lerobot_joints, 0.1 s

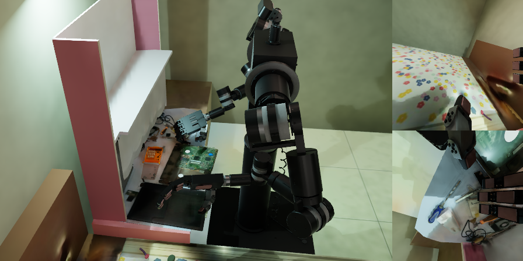R joints 112 -65 -142 -91 -22 30 28, 402 -279 33, 11 52 -85, 88 -44 -16, 61, tips -26 90 163, -11 149 175, -28 176 156, -25 196 129. L joints 105 66 125 119 80 -55 149, 274 492 222, 54 2 -84, -54 -76 -36, 122, tips -34 -91 164, 70 -223 214, 66 -250 188, 62 -267 155. Camera 117 1550 1361, 12 -82 -56, -99 -14 0
{"right_j1.pos": 112.5, "right_j2.pos": -65.1, "right_j3.pos": -142.3, "right_j4.pos": -90.7, "right_j5.pos": -22.1, "right_j6.pos": 29.7, "right_j7.pos": 27.9, "right_grip.pos": 52, "right_thumb_x.pos": -26.1, "right_thumb_y.pos": 90.3, "right_thumb_z.pos": 163.4, "right_index_x.pos": -11.4, "right_index_y.pos": 149.1, "right_index_z.pos": 174.8, "right_middle_x.pos": -27.7, "right_middle_y.pos": 176.5, "right_middle_z.pos": 155.8, "right_ring_x.pos": -24.6, "right_ring_y.pos": 196.1, "right_ring_z.pos": 128.6, "left_j1.pos": 105.3, "left_j2.pos": 66.0, "left_j3.pos": 124.6, "left_j4.pos": 118.7, "left_j5.pos": 80.2, "left_j6.pos": -55.2, "left_j7.pos": 148.6, "left_grip.pos": 100, "left_thumb_x.pos": -34.3, "left_thumb_y.pos": -91.0, "left_thumb_z.pos": 164.0, "left_index_x.pos": 69.8, "left_index_y.pos": -223.4, "left_index_z.pos": 214.3, "left_middle_x.pos": 65.7, "left_middle_y.pos": -250.0, "left_middle_z.pos": 188.5, "left_ring_x.pos": 62.4, "left_ring_y.pos": -267.4, "left_ring_z.pos": 155.2}

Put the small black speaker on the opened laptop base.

{"right_j1.pos": 112.2, "right_j2.pos": -65.1, "right_j3.pos": -142.2, "right_j4.pos": -90.9, "right_j5.pos": -22.4, "right_j6.pos": 29.8, "right_j7.pos": 28.0, "right_grip.pos": 52, "right_thumb_x.pos": -26.2, "right_thumb_y.pos": 90.2, "right_thumb_z.pos": 163.6, "right_index_x.pos": -11.3, "right_index_y.pos": 148.6, "right_index_z.pos": 174.3, "right_middle_x.pos": -27.8, "right_middle_y.pos": 176.3, "right_middle_z.pos": 155.7, "right_ring_x.pos": -24.8, "right_ring_y.pos": 195.9, "right_ring_z.pos": 128.4, "left_j1.pos": 105.3, "left_j2.pos": 66.0, "left_j3.pos": 124.6, "left_j4.pos": 118.7, "left_j5.pos": 80.2, "left_j6.pos": -55.2, "left_j7.pos": 148.6, "left_grip.pos": 100, "left_thumb_x.pos": -34.2, "left_thumb_y.pos": -91.0, "left_thumb_z.pos": 164.0, "left_index_x.pos": 69.7, "left_index_y.pos": -223.3, "left_index_z.pos": 214.3, "left_middle_x.pos": 65.2, "left_middle_y.pos": -249.9, "left_middle_z.pos": 188.5, "left_ring_x.pos": 61.9, "left_ring_y.pos": -267.2, "left_ring_z.pos": 155.2}
